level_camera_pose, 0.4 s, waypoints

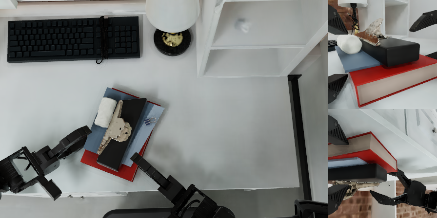R -80 1143 135, -71 30 63, -24 -95 19, 78. L -233 1141 215, 74 30 60, -24 95 -18, 77. Camera 1198, 0 97 25, 100 0 0
R480786284429530563476405519078 L442785304574530560476595482077

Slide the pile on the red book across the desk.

R490785279429529564478404519076 L454785294577529556477596482076
